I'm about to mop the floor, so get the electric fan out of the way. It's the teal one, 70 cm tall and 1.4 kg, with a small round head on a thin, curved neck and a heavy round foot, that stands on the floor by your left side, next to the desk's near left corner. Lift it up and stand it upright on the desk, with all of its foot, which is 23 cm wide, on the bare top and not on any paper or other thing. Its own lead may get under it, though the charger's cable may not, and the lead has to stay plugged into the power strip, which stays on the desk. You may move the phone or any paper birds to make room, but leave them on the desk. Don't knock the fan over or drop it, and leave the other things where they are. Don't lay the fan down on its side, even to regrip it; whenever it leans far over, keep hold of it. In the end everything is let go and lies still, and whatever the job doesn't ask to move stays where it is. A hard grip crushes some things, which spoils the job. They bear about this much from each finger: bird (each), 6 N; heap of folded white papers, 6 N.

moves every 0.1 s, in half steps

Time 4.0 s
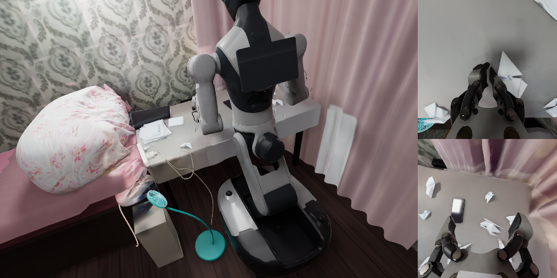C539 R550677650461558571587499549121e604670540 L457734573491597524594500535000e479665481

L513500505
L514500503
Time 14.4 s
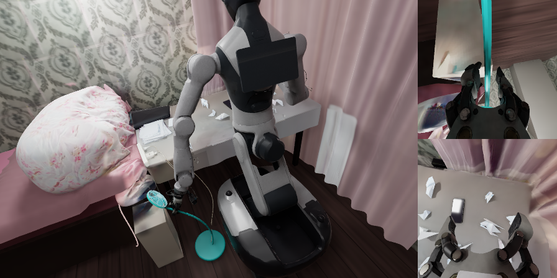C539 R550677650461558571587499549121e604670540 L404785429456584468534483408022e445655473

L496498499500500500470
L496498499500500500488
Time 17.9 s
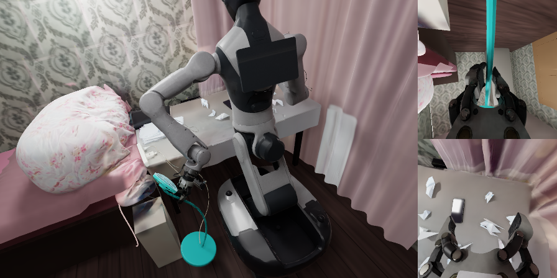C539 R550677650461558571587499549121e604670540 L430719401451568445568491427013e418613460

L475366432496482500490
L474362436493484502490
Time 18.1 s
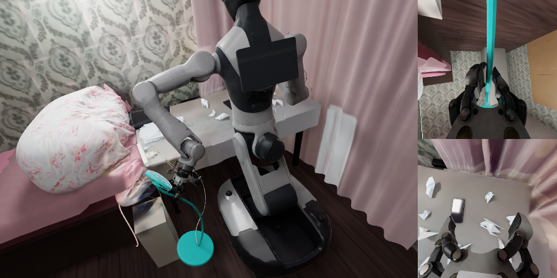C539 R550677650461558571587499549121e604670540 L428710397454568444572491431013e415605463

L471358437491486501490
L470356441492488499490
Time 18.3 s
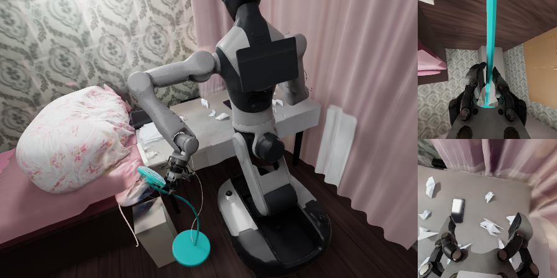C539 R550677650461558571587499549121e604670540 L424694391457568441576491435013e411595470

L468354444492490499490
L465354452493492502490
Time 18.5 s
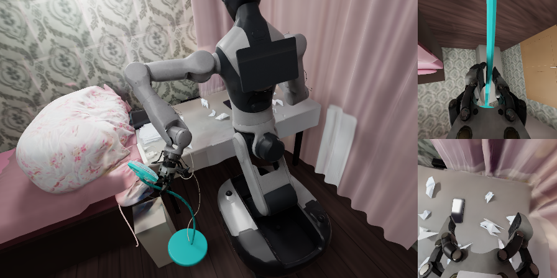C539 R550677650461558571587499549121e604670540 L421682388460569440578491438013e409588477

L461352457493494502490
L454350464490500503490
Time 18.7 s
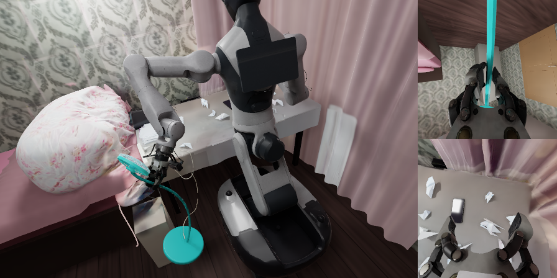C539 R550677650461558571587499549121e604670540 L416670386461569440578491438013e408582483

L450348469490504503490
L445348480490508503490
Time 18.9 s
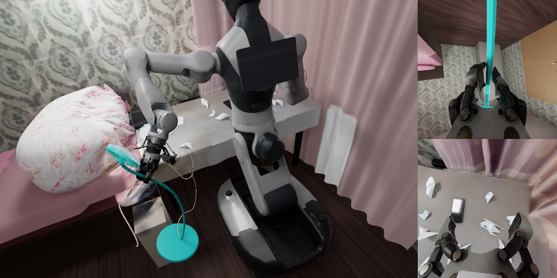C539 R550677650461558571587499549121e604670540 L412657385460569440577490437013e408577489

L442350490490512503490e517434550
L438352504492516503490e523428546
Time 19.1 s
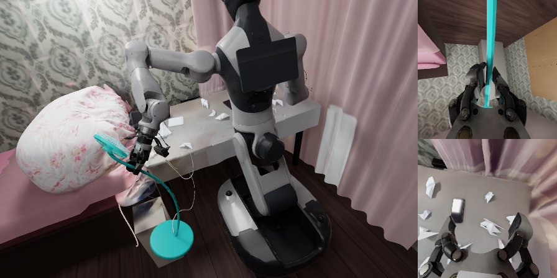C539 R550677650461558571587499549121e604670540 L406644385457569442574489433013e410571494

L437356512494520504490
L437366524494524504490
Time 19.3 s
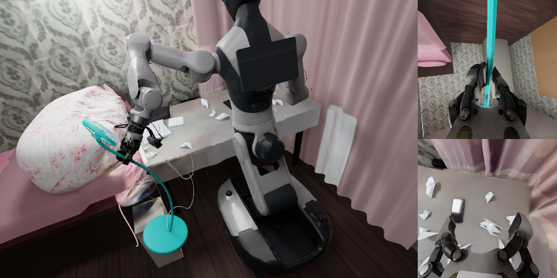C539 R550677650461558571587499549121e604670540 L400632388452569446568490427013e412565498

L440370528493526506490e537430536
L450386528493524506490e550418526
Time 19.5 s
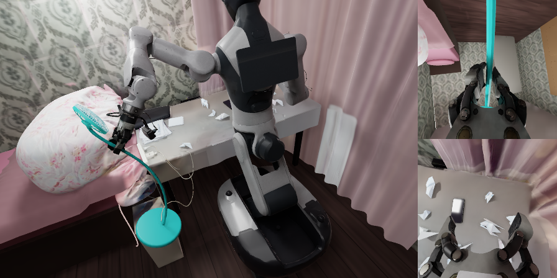C539 R550677650461558571587499549121e604670540 L396625392449569449562489423013e414561501

L457400526495522507490
L465422523495518507490
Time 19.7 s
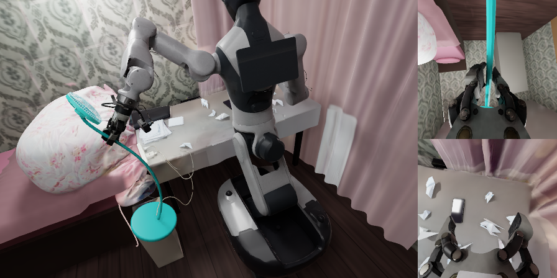C539 R550677650461558571587499549121e604670540 L392616395444569453556490418013e419553503

L473434519496514505490
L481452510496508505490
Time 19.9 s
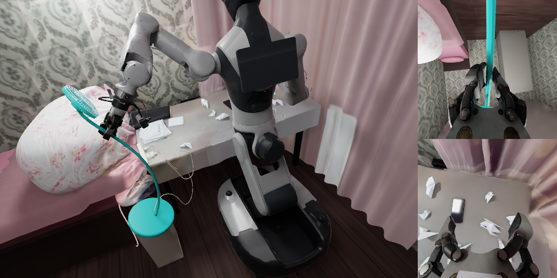C539 R550677650461558571587499549121e604670540 L389612398442569457552490415013e422549505

L486462503494506504490e535462503
L493474497496502505490e527470498
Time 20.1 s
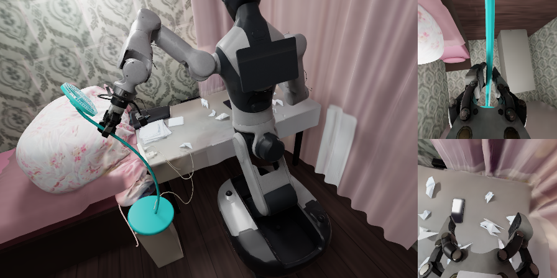C539 R550677650461558571587499549121e604670540 L389610399441569457550489414013e425546505

L491476494497500507490
L492480493496500505490
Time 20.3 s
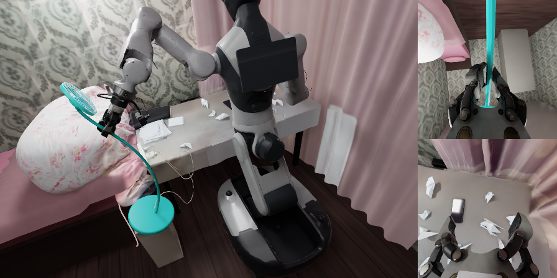C539 R550677650461558571587499549121e604670540 L388609400441568458549490414013e427545505

L492480493496500505490
L492480493496500505490
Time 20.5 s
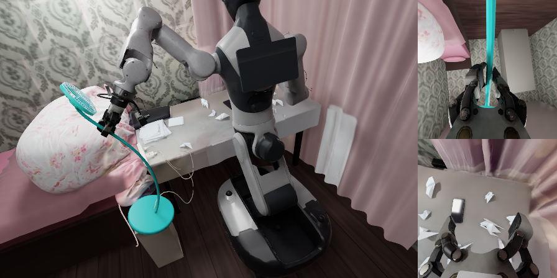C539 R550677650461558571587499549121e604670540 L388609400440568458549490414013e427545505

L494482493496500505490
L494484493
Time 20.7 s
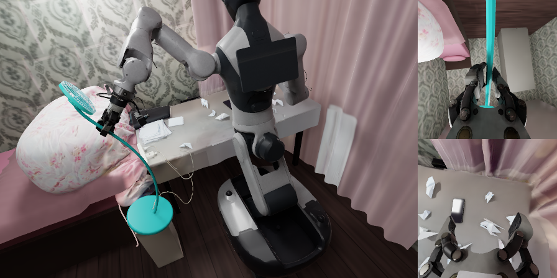C539 R550677650461558571587499549121e604670540 L388608399440567457550489414013e427545505

L497490497
L499494497
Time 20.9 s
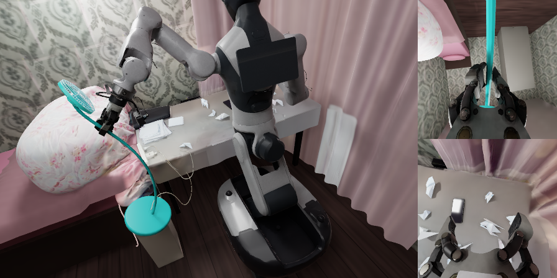C539 R550677650461558571587499549121e604670540 L388607399439566457550489414013e427545505

hold
hold
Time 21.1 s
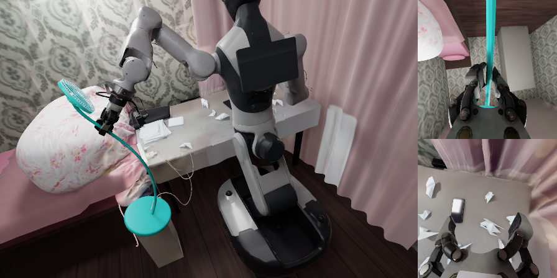C539 R550677650461558571587499549121e604670540 L388607399439566457550489414013e427545505

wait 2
L499496504
L495490507500504500490
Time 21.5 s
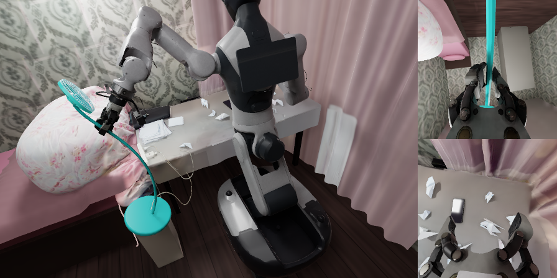C539 R550677650461558571587499549121e604670540 L387606399439567457549489414013e427544505

L489476517500510500490e536466501
L484466524500514500490e551456503
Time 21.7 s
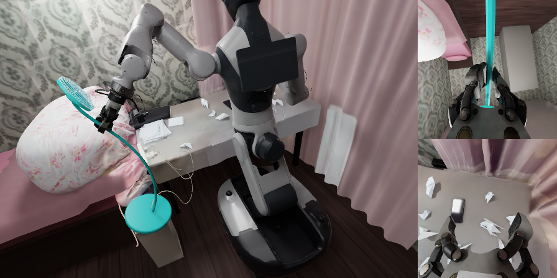C539 R550677650461558571587499549121e604670540 L387604401438567459546489412013e430542505

L477450536499518502490
L473446545499522502490
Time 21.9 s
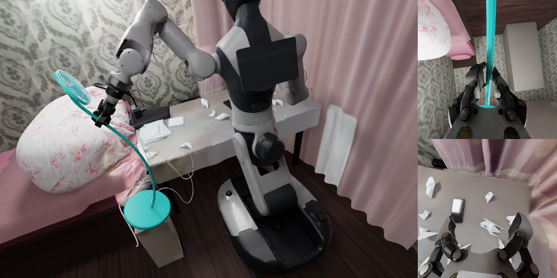C539 R550677650461558571587499549121e604670540 L384599405435567464540489409013e435538507

L470438559499528502490e565458511
L470434564500532500490e581452506
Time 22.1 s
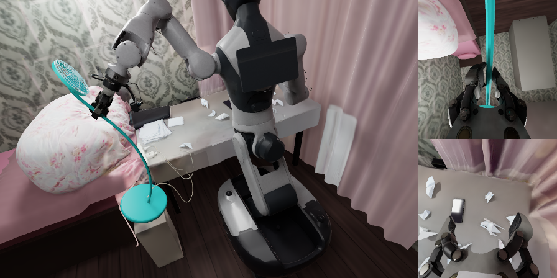C539 R550677650461558571587499549121e604670540 L382593411432567470531489406013e441535508

L466432581501536503490
L466436590501538503490
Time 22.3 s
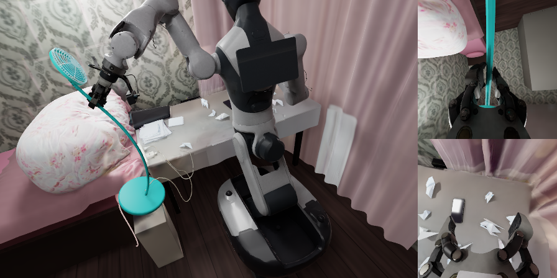C539 R550677650461558571587499549121e604670540 L379587419429567478519489402013e449530508

L469440604502542501490e612458489
L470444613502544501490e617464477
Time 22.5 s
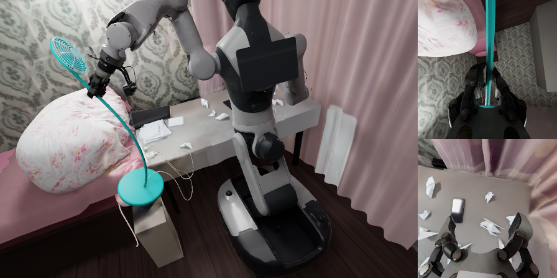C539 R550677650461558571587499549121e604670540 L377581429427567489505489401013e460527508

L474454625501546503490
L477460633500548504490
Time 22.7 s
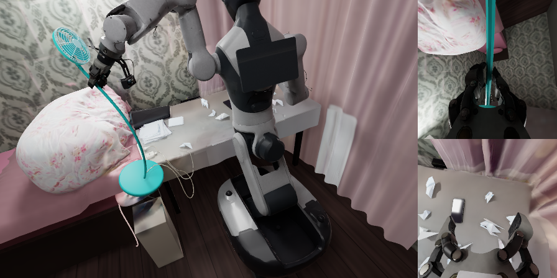C539 R550677650461558571587499549121e604670540 L375578438426567497493489401013e467525507

L490470640501548503490e603492468
L500478646502548501490e601498458
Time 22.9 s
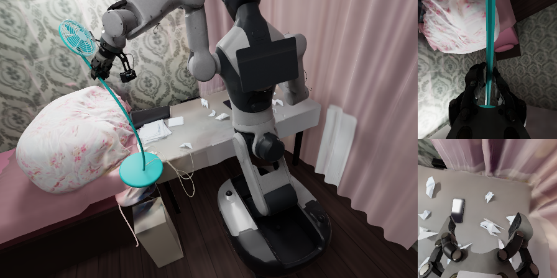C539 R550677650461558571587499549121e604670540 L374574455427567512474489404013e479524504

L511484651502550501490
L518486649502548501490
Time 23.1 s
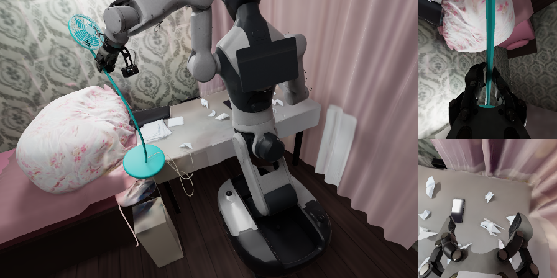C539 R550677650461558571587499549121e604670540 L376573470430567524459489409013e487524500

L531488644502546501490e579514452
L542488644500546500490e578520445
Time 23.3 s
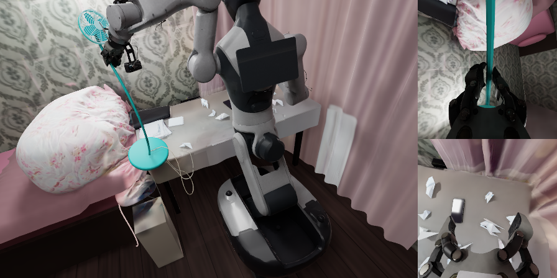C539 R550677650461558571587499549121e604670540 L380572484434567534446489417013e494526496

L554484640501546503490
L559482639501546503490
